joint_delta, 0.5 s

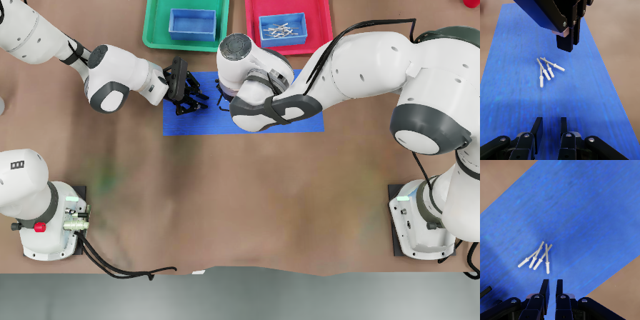R joints 57 28 3 -117 0 144 99, 281 0 61, -3 0 -100, -61 -79 1, 12. L joints 16 51 -42 -144 46 196 40, 314 104 17, -7 -69 -72, -99 11 0, 24. Camera -158 -23 1257, 23 1 -97, 0 -100 -1

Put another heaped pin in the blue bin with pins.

R514548489524479527517501 L500500500500500500500501
